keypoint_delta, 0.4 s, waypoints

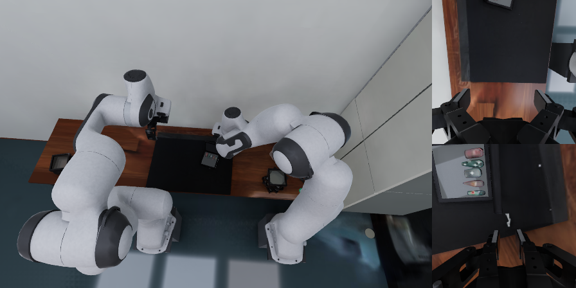R 79 1086 556, 2 100 -1, 30 0 95, 22. L -257 845 526, -2 100 1, -7 1 -100, 85. Camera 1156, 1 88 47, 100 -1 0

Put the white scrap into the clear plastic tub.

R501546503499500501494500503 L500500500500500496500500505
